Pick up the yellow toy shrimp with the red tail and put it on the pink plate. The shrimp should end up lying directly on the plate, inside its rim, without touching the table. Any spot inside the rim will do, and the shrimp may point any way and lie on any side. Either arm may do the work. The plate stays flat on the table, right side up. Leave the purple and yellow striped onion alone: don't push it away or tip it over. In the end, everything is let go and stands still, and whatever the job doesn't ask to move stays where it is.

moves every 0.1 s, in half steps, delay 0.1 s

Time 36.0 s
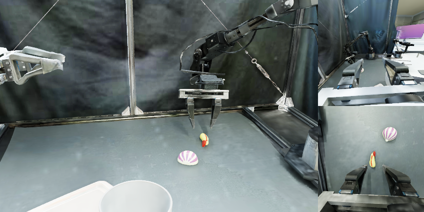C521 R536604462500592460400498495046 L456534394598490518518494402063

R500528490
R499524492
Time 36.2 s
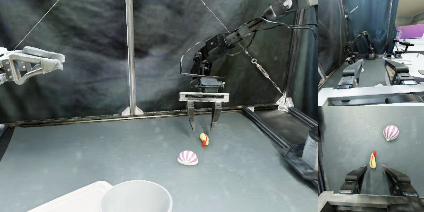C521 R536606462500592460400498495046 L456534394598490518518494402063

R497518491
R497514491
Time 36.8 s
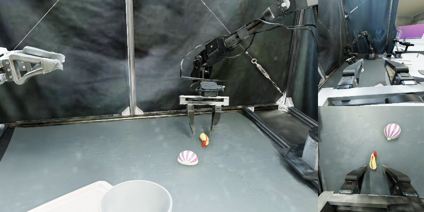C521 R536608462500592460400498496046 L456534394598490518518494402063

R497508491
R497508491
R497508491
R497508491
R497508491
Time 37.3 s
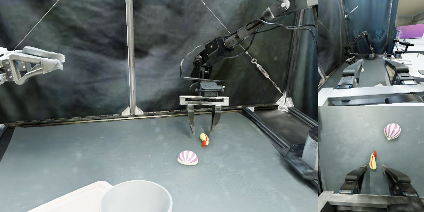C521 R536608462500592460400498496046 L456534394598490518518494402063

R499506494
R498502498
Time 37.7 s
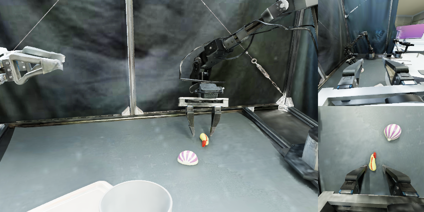C521 R536609461501592460400499495046 L456534394598490518518494402063

R500508498
R500510500
R498510498
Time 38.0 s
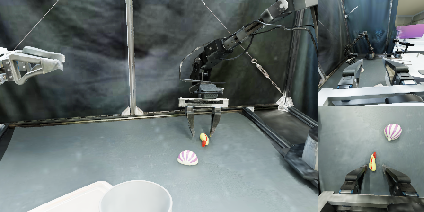C521 R536610461501592460400499495046 L456534394598490518518494402063

R500510500
R500510498
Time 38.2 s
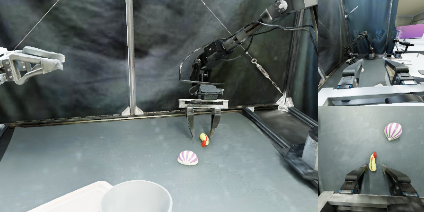C521 R536610461501592460400499495046 L456534394598490518518494402063

R500512498
R500512500
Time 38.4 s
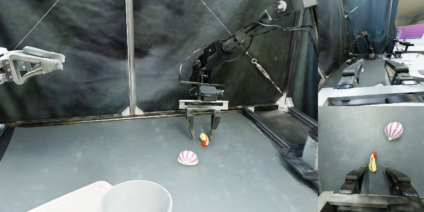C521 R536611461501592460400499495046 L456534394598490518518494402063

R500512500
R500512498
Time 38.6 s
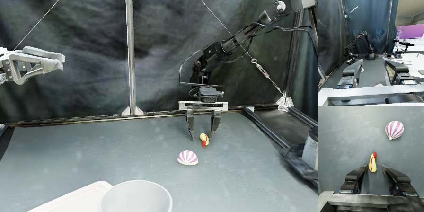C521 R536612461501592460400499495046 L456534394598490518518494402063

R500512498
R500500500
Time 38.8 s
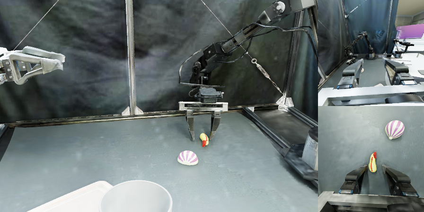C521 R536612461501592460400499495046 L456534394598490518518494402063

R500500500
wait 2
R500500500500500500460
R500500500500500500460
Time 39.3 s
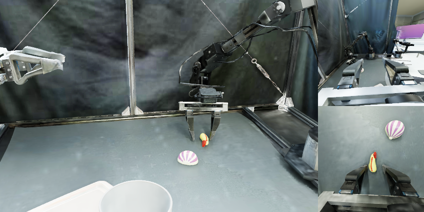C521 R536612461501592460400499495038 L456534394598490518518494402063

R500500500500500500468
R500500500500500500476
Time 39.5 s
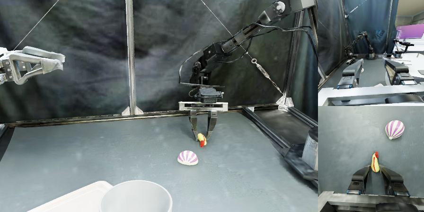C521 R536612461501592460400499495024 L456534394598490518518494402063

R500500500500500500476
R500500500500500500476
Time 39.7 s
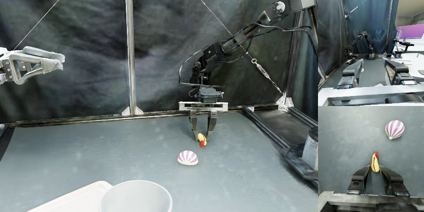C521 R536613461501592460400499495024 L456534394598490518518494402063

R500488500
R500476500
R496454497
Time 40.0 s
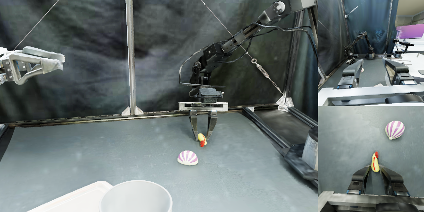C521 R536612460501591459400499495024 L456534394598490518518494402063

R490434498
R471420483504504503490
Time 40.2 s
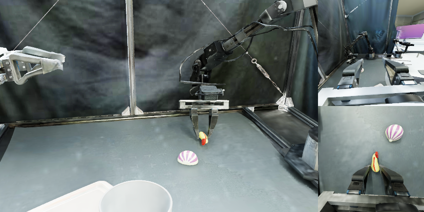C521 R536609460502591458400500494024 L456534394598490518518494402063

R455414466504504503490
R432422437504504503490
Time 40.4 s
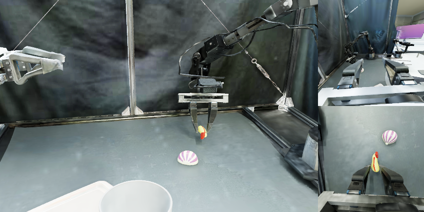C521 R534603458502591458400500496024 L456534394598490518518494402063

R417430420504506503490
R409444409501508504490
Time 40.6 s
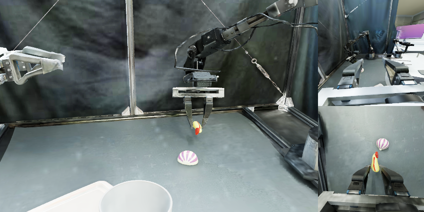C521 R529598452502591459400501497024 L456534394598490518518494402063

R405452406501508504490
R403462405501510504490
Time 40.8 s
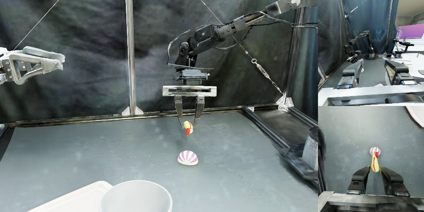C521 R521594443501591459400501500024 L456534394598490518518494402063

R402474403502510502490
R400484403500510502490
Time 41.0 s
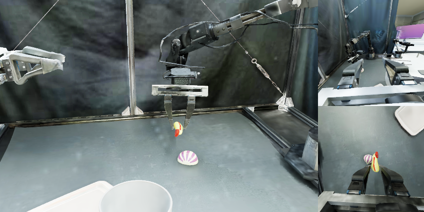C521 R512591432500591459400501503024 L456534394598490518518494402063

R400490403499510504490
R400494401499510504490
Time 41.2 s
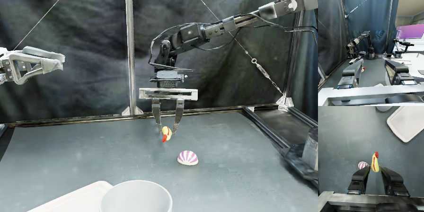C521 R506591426499591459400502505024 L456534394598490518518494402063

R398498400499510504490
R398504400499510504490
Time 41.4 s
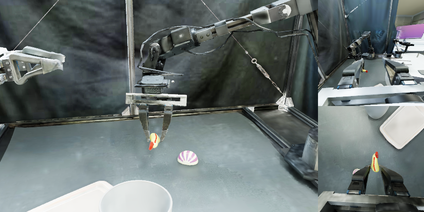C521 R496592414498591459400502509024 L456534394598490518518494402063

R398506400499510504490
R400512401499510504490
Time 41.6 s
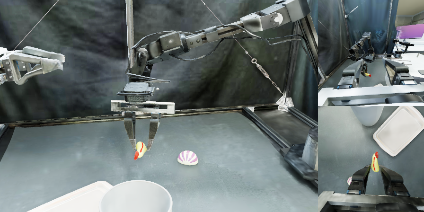C521 R490593408498591459401503511024 L456534394598490518518494402063

R402516401501508504490
R412520413501506506490
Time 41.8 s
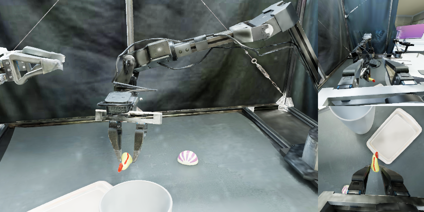C521 R482596399497591459401503514024 L456534394598490518518494402063

R420522423499506506490
R437526444499506506490
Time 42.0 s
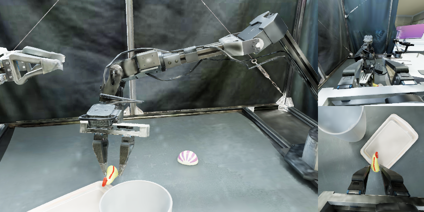C521 R475599391496591459401503515024 L456534394598490518518494402063

R451528459499504504490
R463520477499504506490
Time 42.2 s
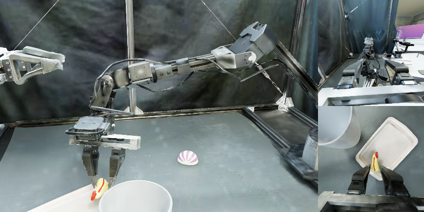C521 R471604386496591459401503516024 L456534394598490518518494402063

R474514487501504506490
R481506495501504506490
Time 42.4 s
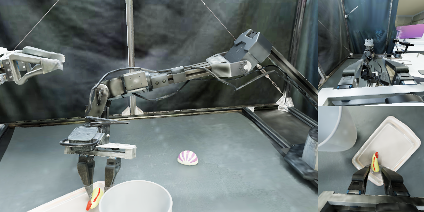C521 R469608384497591459401504516024 L456534394598490518518494402063

R484498499499502506490
R486490500499502506490
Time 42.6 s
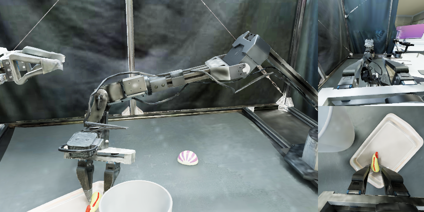C521 R469610384496591460401503517024 L456534394598490518518494402063

R486486500499502506490
R486480500499502508490
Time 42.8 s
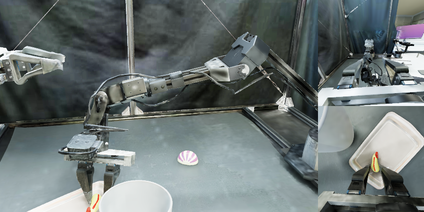C521 R469611384496591460402504517024 L456534394598490518518494402063

R488482500499502506490
R488480498
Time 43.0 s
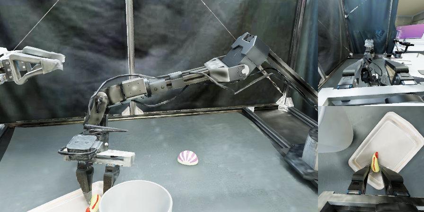C521 R468611384496591460402503517024 L456534394598490518518494402063

R490480498
R490480500
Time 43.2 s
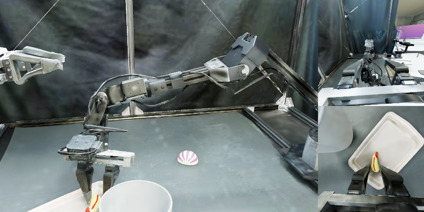C521 R468611384496591460402503517024 L456534394598490518518494402063

R490478500
R490478500
R490480498
R490480500
R490478500
R490480500
R490480498
R490480498
R490478498
R490480500
R490480498
R490480500
R490480500
R490480498
R490480498
R492482499
R492484501
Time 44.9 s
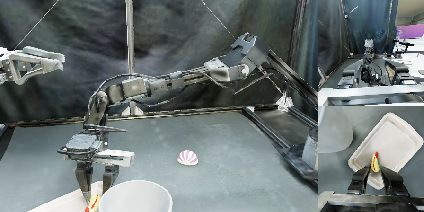C521 R468611384495591460402503517024 L456534394598490518518494402063

R494484499
R494484501
R494486501
R494486499
R494490499
R496496501
R494498499
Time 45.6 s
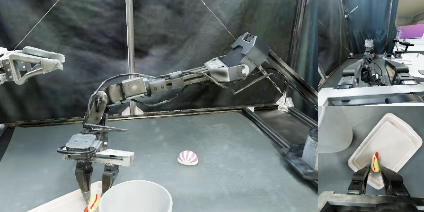C521 R467610384494591460402502518024 L456534394598490518518494402063

R496502499
hold
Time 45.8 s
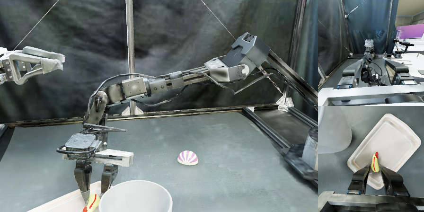C521 R467610384494591459402501518024 L456534394598490518518494402063

R500502502
R502504500500498500514
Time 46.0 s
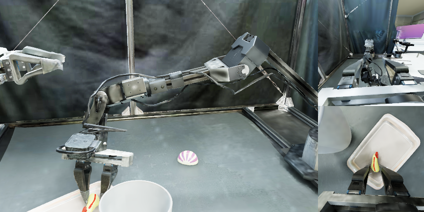C521 R467610384493591459402501518024 L456534394598490518518494402063

R500504500500500500511
R502504500500500500508
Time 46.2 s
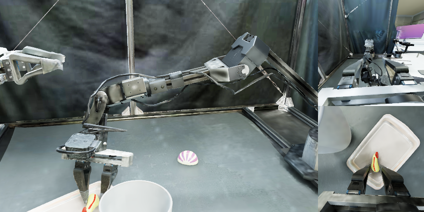C521 R467610384493591459402501518029 L456534394598490518518494402063

hold
hold
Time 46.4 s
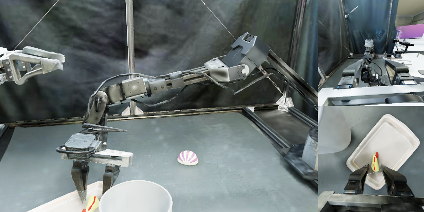C521 R466610384493591459402500518034 L456534394598490518518494402063

R502504500
R504492503500500498528
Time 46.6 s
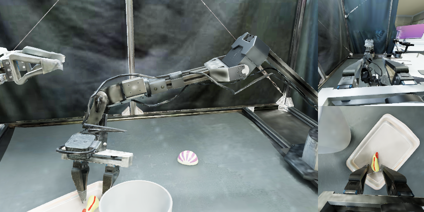C521 R466610384493591459402500518034 L456534394598490518518494402063

R503478507500500500528
R502458513500500500516
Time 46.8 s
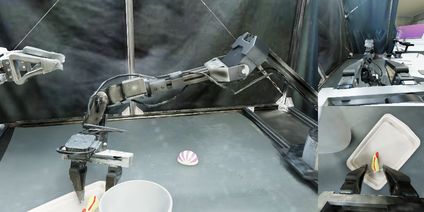C521 R467611384494591459402502518060 L456534394598490518518494402063

R501434518
R496416522
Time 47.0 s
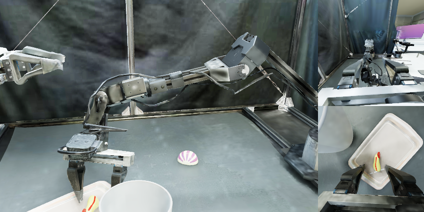C521 R468609384496591459401503516061 L456534394598490518518494402063

R493412525
R493426525
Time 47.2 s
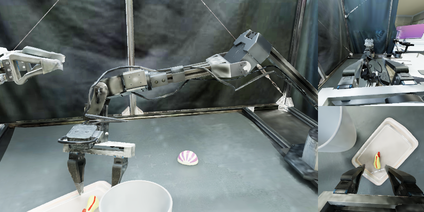C521 R469604385496591459401503516061 L456534394598490518518494402063

R492436521
R493450517
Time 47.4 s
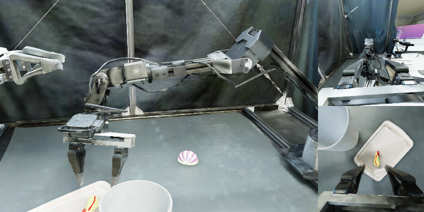C521 R469600386496591459401503516061 L456534394598490518518494402063

R491456515
R492466513
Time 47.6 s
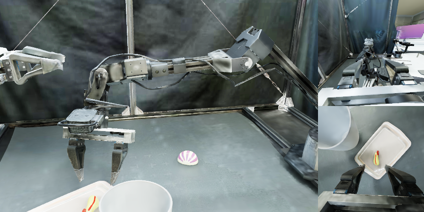C521 R469598386496591459401503516061 L456534394598490518518494402063

R492470511
R492472511
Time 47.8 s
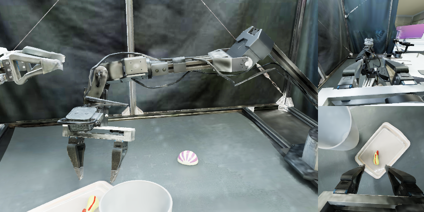C521 R469597386496591459401503516061 L456534394598490518518494402063

R492472511
R492472511
R492474511
R492474511
R492474511
R492474511
R492474511
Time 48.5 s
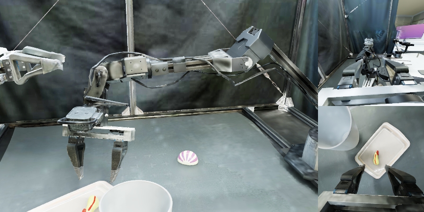C521 R468597387496591459401503516061 L456534394598490518518494402063

R494478509
R495482507
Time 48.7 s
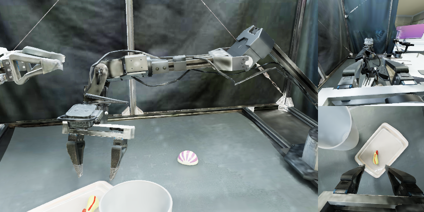C521 R468596387495591459401502517061 L456534394598490518518494402063

R497482506
R497486506
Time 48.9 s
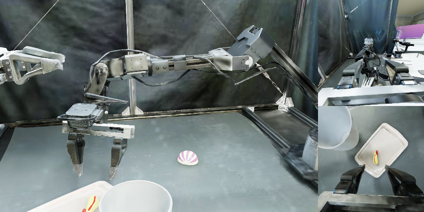C521 R468596387495591459401502517061 L456534394598490518518494402063

R495484507
R497486506
R497488506
R495484507
R497486506
R497488506
R497488506
R497488506
R497488504
R497488506
R497488506
R497486504
R497488504
R497490506
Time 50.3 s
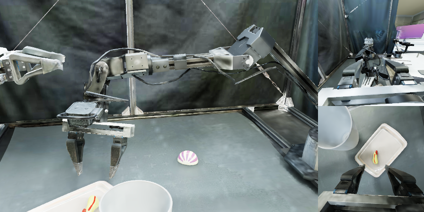C521 R468595387494591459401501517061 L456534394598490518518494402063

R499496504
R499496504
